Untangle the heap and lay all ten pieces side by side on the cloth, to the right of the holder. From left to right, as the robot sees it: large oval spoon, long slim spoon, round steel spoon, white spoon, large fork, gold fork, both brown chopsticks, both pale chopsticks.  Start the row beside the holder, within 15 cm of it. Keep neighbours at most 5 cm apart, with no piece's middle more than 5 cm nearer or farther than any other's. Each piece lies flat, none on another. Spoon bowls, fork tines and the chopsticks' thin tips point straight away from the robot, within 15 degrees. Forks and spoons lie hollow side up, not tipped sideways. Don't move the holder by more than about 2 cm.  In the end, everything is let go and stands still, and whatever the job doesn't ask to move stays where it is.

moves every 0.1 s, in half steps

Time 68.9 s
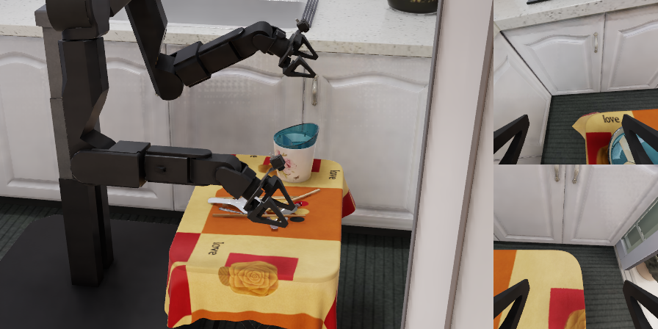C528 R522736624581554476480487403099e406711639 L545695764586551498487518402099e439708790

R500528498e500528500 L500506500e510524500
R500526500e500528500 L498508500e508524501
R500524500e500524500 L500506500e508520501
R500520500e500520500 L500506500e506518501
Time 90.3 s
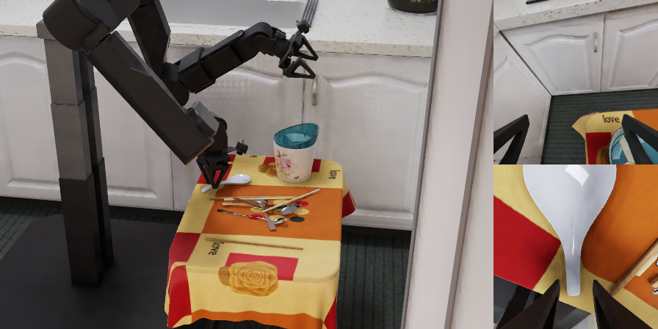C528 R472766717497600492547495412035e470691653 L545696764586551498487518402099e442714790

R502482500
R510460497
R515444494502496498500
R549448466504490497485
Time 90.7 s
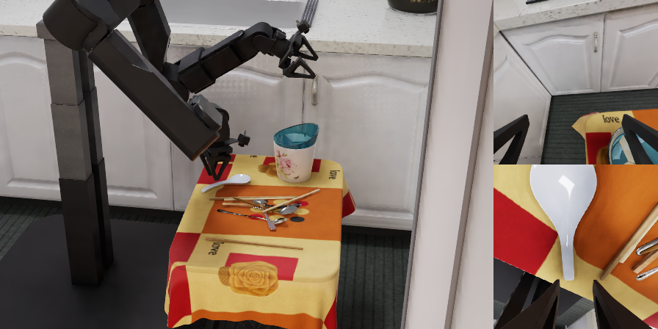C528 R474758716497600493550495413032e473686650 L545696764586551498487518402099e442714790

R576460442506488497485
R602478410503494495491e523432414
R611486406503494495500e518432418
R628490420501490494500
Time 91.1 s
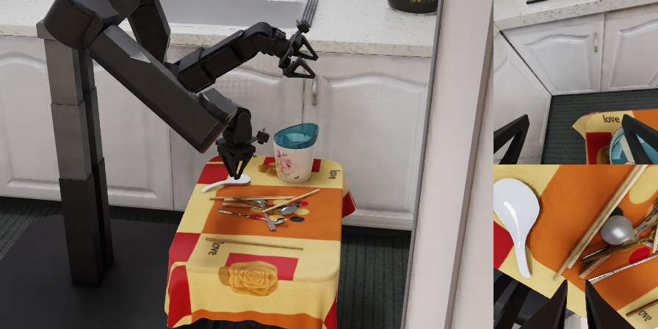C528 R491753702498600497560499420018e477674637 L545696764586551498487518402099e442714790

R631500430501494496500
R645502466501498496500
R651500497499498496500
R635518520499498494500
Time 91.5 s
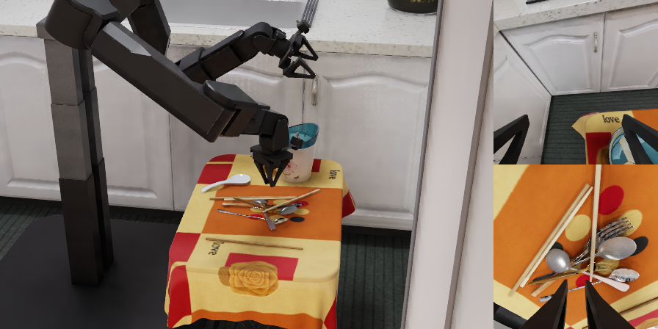C528 R515753695499600499566500425018e481667637 L545696763586551498487518402099e442714790

R608530542503496495500
R558548523
R530554499498508498500
R505540495498506500500
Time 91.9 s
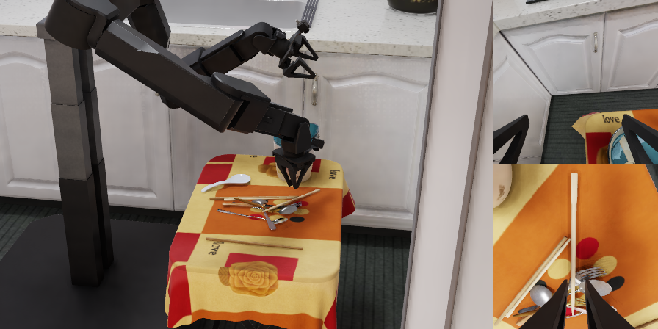C528 R528758698502600500566499425018e484667648 L545696764586551498487518402099e442714790

R491528507
R493512517
R495508519
R494508517
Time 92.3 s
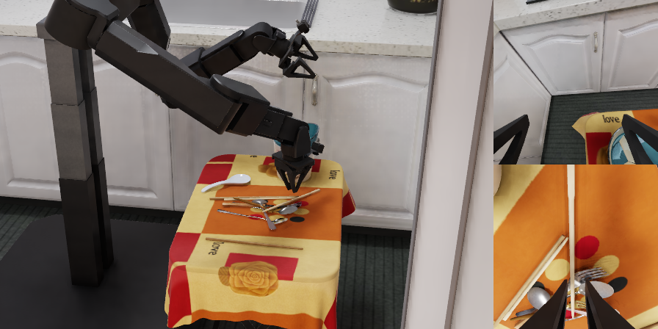C528 R527759697501600500566499425018e484668648 L545696764586551498487518402099e442714790

R494510517
R494510513
R497508507
R500504500
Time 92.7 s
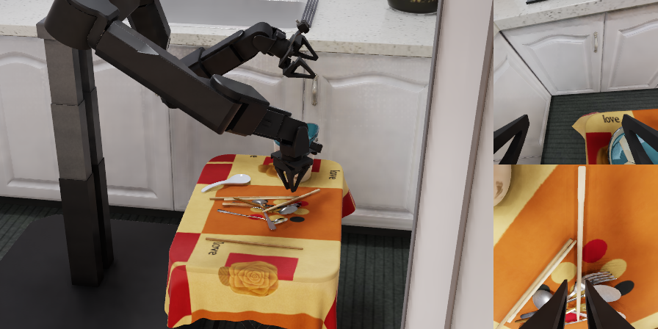C528 R526760699500600500566500425018e484669650 L545696764586551498487518402099e442714790

hold
hold
hold
R505518503
R511532504
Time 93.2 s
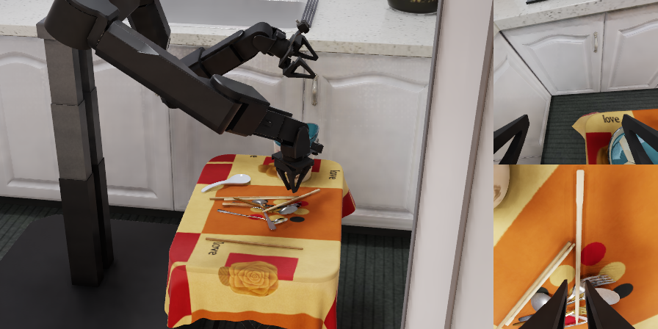C528 R527761700501600501566500425018e484669650 L545696764586551498487518402099e442714790

R508536501
R505532495
R502520490
R500510490
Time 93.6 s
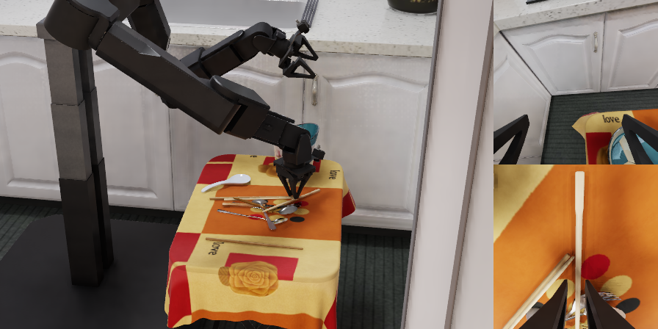C528 R528766701501600501566500425018e483671656 L545696764586551498487518402099e442714790

R499504494
R499504496
R499516496
R499528496
R497524496
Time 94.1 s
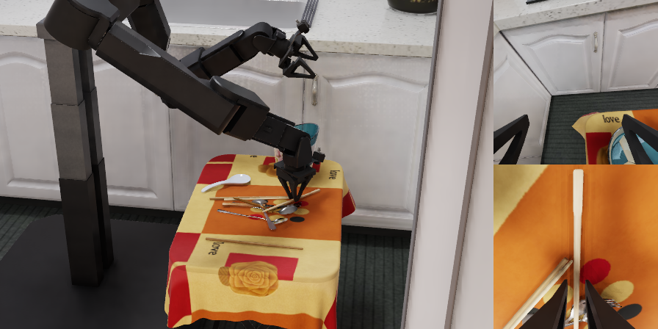C528 R528768700501600501566500425018e483672657 L545696764586551498487518402099e442714790

R497512496
R501502496498500500481
R503500495498500500481
R502500498500500500493
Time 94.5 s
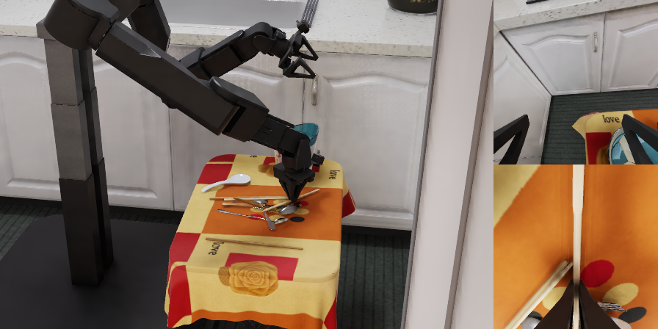C528 R528769700500600500566500425005e482673658 L545696764586551498487518402099e442714790

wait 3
R502494500
R502484500
R499462492
R498442490
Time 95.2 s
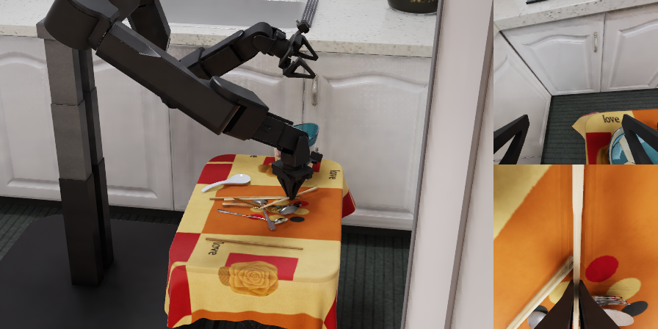C528 R527766701500600499566500425005e482672655 L545696764586551498487518402099e442714790

R487442441504492497496
R469454404506486497496
R447476375504470499496
R440486369504456497496
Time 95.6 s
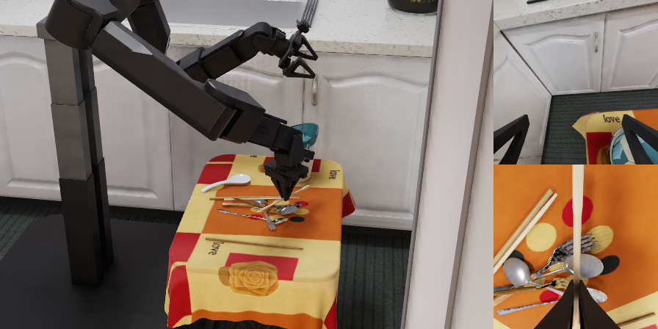C528 R521760683501600501577500437005e480665634 L545696764586551498487518402099e442714790

R442488383504444497496e465462388
R445488391502434500496
R455488402502434500496
R462488411502434500496
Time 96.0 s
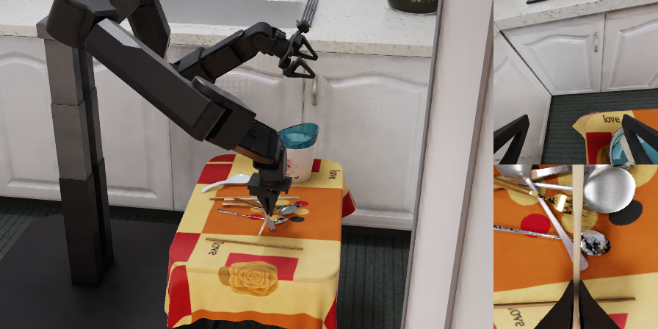C528 R511759663501600504598499481005e476657618 L545696764586551498487518402099e442714790

R468488420502434500496
R471490426500434500496
R470490432500434502496
R470490438500434502496e481478465
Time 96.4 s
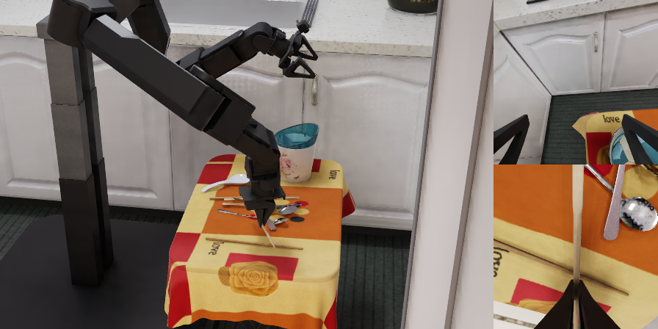C528 R505758649500600503594499534005e475650614 L545696764586551498487518402099e442714790

R469490442500436502496e476484463
R469492452507440503496
R465498459505434503496
R469498456502432502496
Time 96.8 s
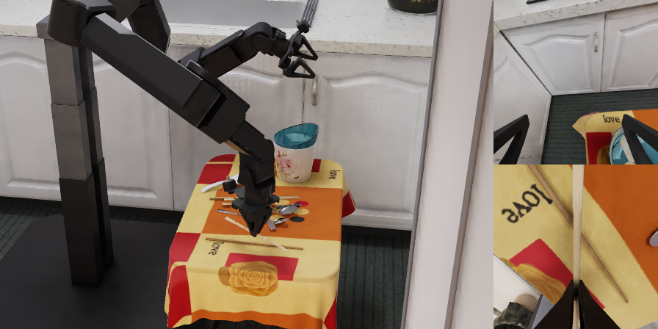C528 R501758639497600503566499575005e474646610 L545696764586551498487518402099e442714790

R471510458500434502496e487494480
R469522458499434504496e483508480
R472536478505442505496
R468552489501444506496
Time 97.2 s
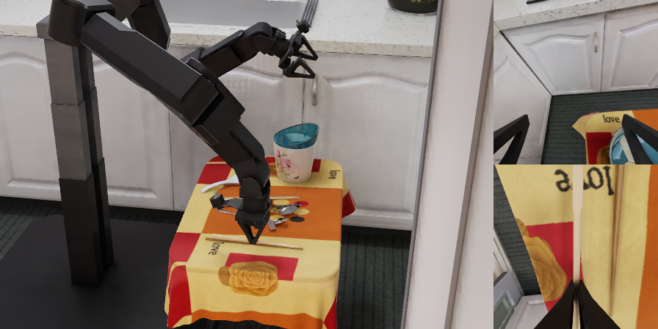C528 R500761633497600502523498597005e473646609 L545696764586551498487518402099e442714790

R476554489499470506496
R491548497499494504496e488550502
R503528504e485538492
R499512506504506499496
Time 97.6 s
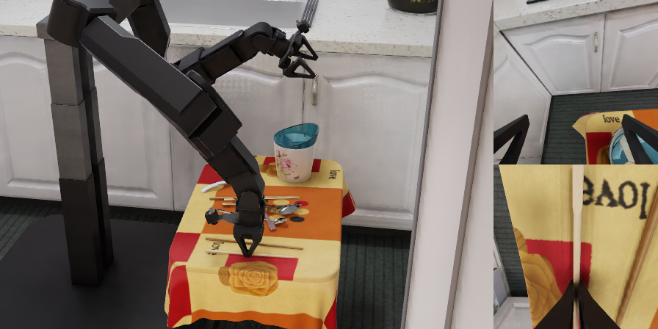C528 R497769633495600501513500599005e472653611 L545696764586551498487518402099e442714790

hold
R503500495
R503498495
R503498495
hold
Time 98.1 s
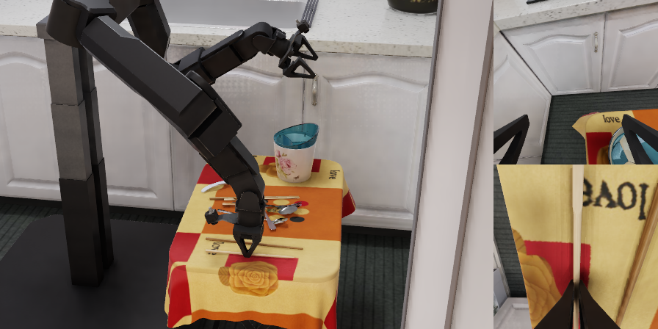C528 R497769634495600501514499599005e472653611 L545696764586551498487518402099e442714790

R499500496
R499502494
R499502494
hold
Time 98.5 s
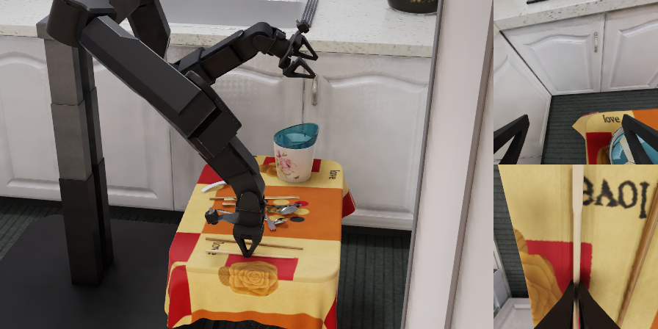C528 R497769633495600501514499599005e472653610 L545696764586551498487518402099e442714790

hold
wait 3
R499502496
R499502490
R499502490
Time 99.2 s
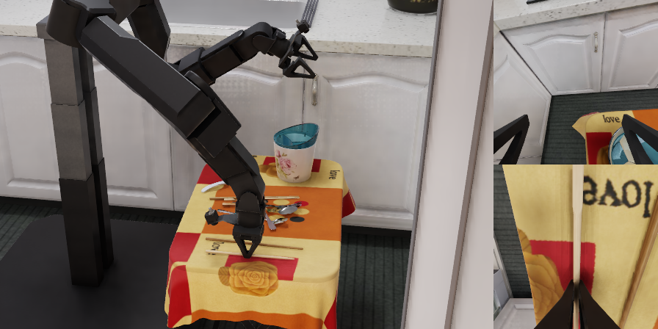C528 R497769632495600501515499599005e471653610 L545696764586551498487518402099e442714790

R499502494e488510488
R500502498500500500521e488510490
R496504503500500500521
R488510502500498502517
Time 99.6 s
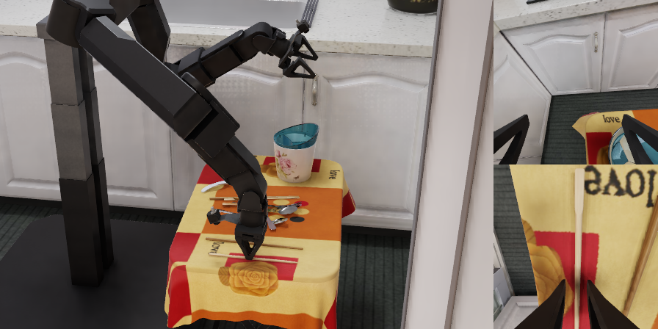C528 R499768631496600501516499599023e470653608 L545696764586551498487518402099e442714790

R488510504
R490508503
R494504503
R498502502
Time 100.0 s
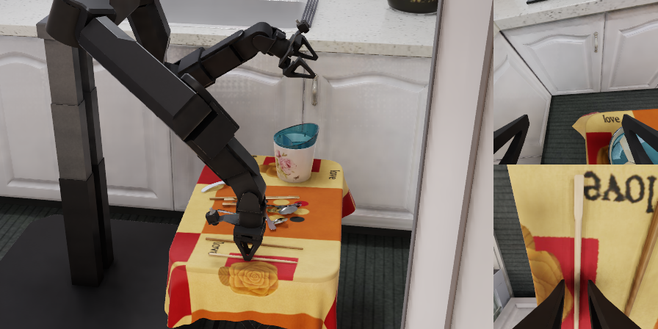C528 R498768631495600502516499599024e470653608 L545696764586551498487518402099e442714790

R498494502
R500484500
R502460502500514498500
R501440504500530500500e465484455
R508428537503556495500e458494452
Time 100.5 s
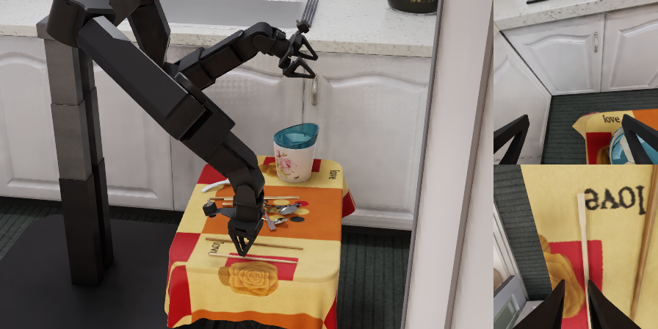C528 R497761629494600498534504594024e466653604 L545696764586551498487518402099e442714790

R505434572507576491500
R475466605508574497500
R471484614510578497500
R480492606507580495500
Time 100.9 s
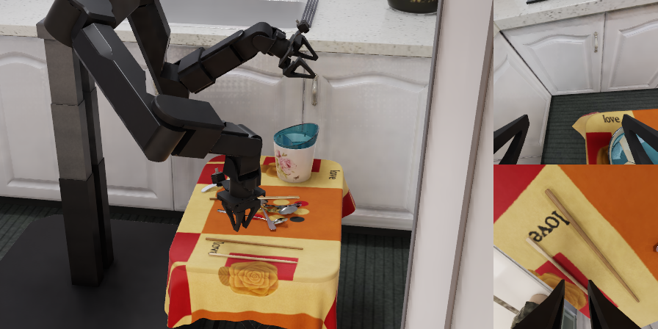C528 R492754643498600499582502558024e456663599 L545696764586551498487518402099e442714790

R486494605507582495500e442608515
R490496611507582495500e463582524
R485502589500580498500
R481494598504580497500
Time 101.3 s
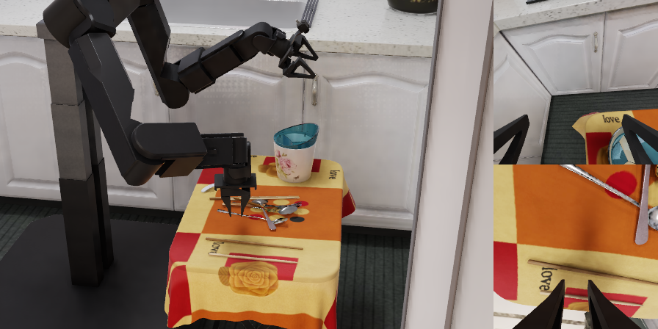C528 R489754658501600498600499496024e445680602 L545696764586551498487518402099e442714790

R467494618506576499500
R469488630510576498500
R473482628512576496500e491566562
R474482619510576497500e500558569
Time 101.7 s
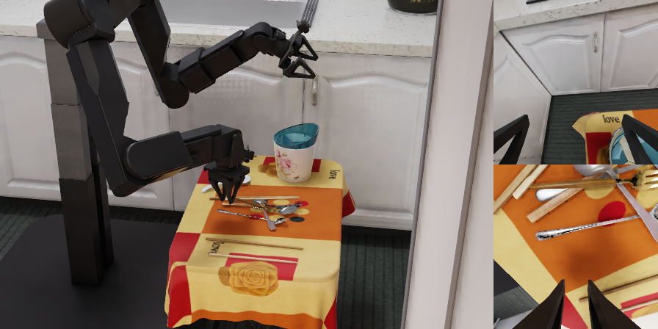C528 R484755676501600498578498437024e440695612 L545696764586551498487518402099e442714790

R470486612504570497500
R470488624508574497500
R463492627510576500500e575514594
R473504603504566499500e565512593
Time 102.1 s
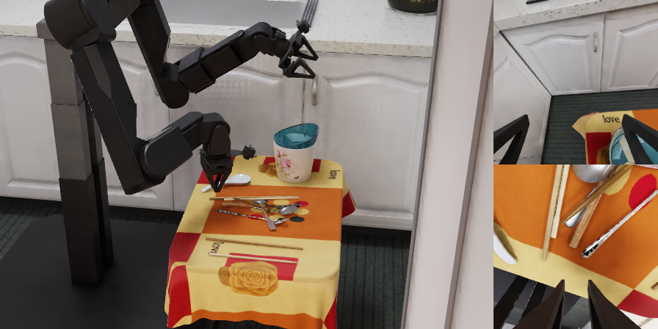C528 R476756692498600498532499405024e444702625 L545696764586551498487518402099e442714790

R498512591503564493500
R497534561504538497500
R486554530501508506500e499516535
R500534500e513496506
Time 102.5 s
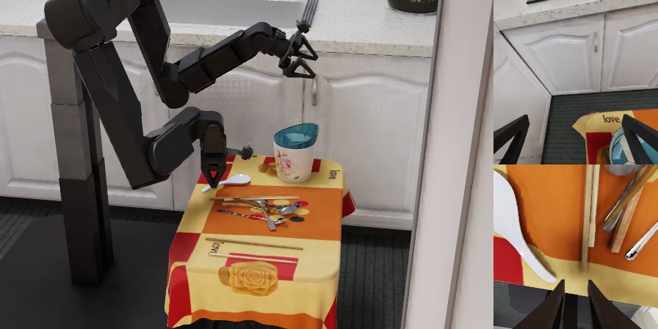C528 R473761705498600502507502400024e446707639 L545696764586551498487518402099e442714790

R515510492495500497500
R519496495
R516496496
R514496496
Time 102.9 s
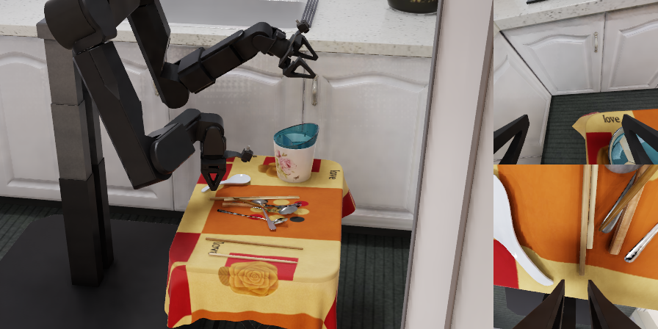C528 R473762705499600501507501400024e447706639 L545696764586551498487518402099e442714790

R514496496
R512498496
R506500497
R504502497
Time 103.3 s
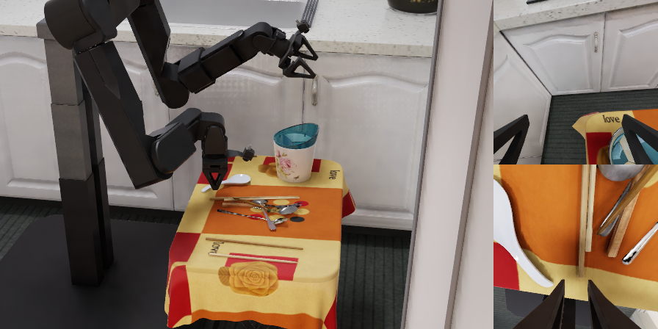C528 R475761705500600501507501400024e447706639 L545696764586551498487518402099e442714790

R504502497
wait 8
R500518502
R501536504
R493544505
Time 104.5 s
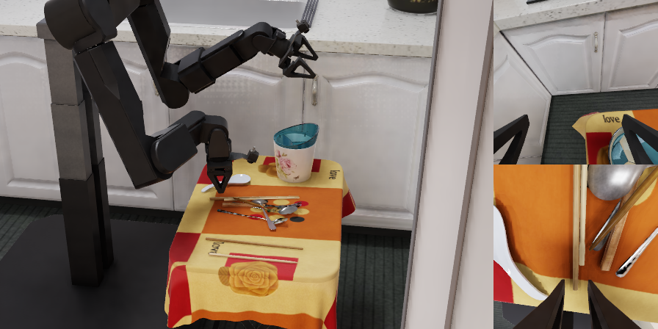C528 R479764703504600500506499400024e447706639 L545696764586551498487518402099e442714790

R483540511501502506500e502504514
R478526513501502506500e508500511
R488508514
R498498514
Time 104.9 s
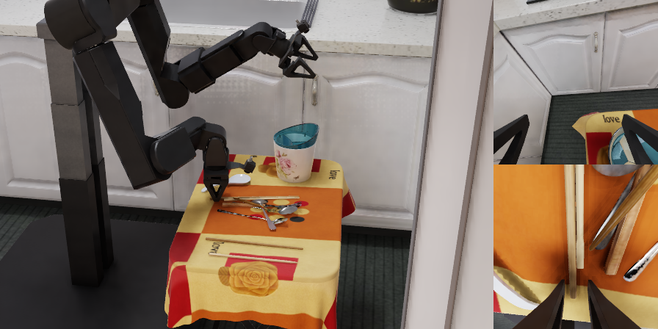C528 R476769702500600499504499400024e447706639 L545696764586551498487518402099e442714790

R498498514
R496510517
R496520517
R492518515
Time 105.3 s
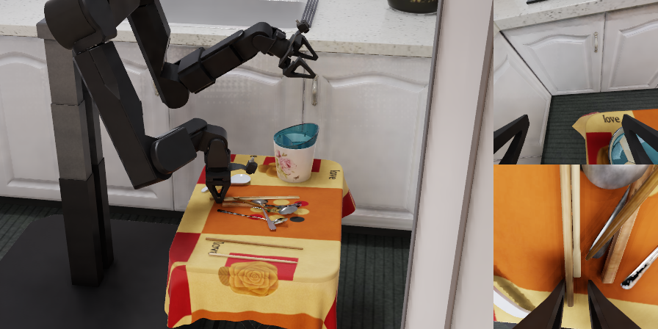C528 R477770702502600498505498400024e447706640 L545696764586551498487518402099e442714790

R492508517
R493506517502498502476
R493506517502500502476
R490506514503500504488
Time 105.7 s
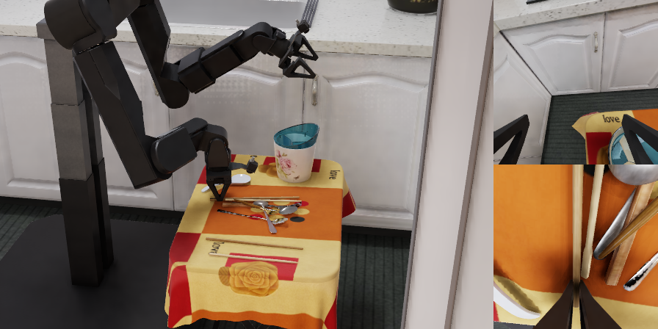C528 R478770702502600499505499400006e447706640 L545696764586551498487518402099e442714790

R490506512503500504495
R490506512503500504495
R489506510500500502495
R489498510
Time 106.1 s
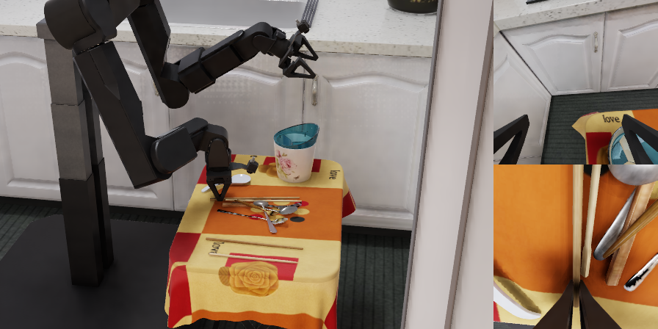C528 R478770703502600499504499400006e447706640 L545696764586551498487518402099e442714790

R491490509
R495470507
R501450504e543470487
R506440473504500497495e539458454
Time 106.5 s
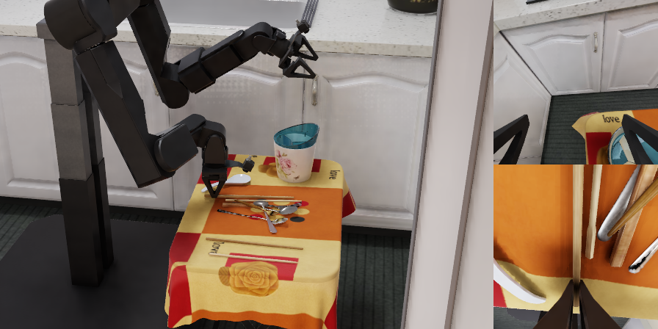C528 R475766704498600499502499400006e449704639 L545696764586551498487518402099e442714790

R519432436503502493495
R507458386501508496495
R495476369502510498495
R495480369502510498495e454460383
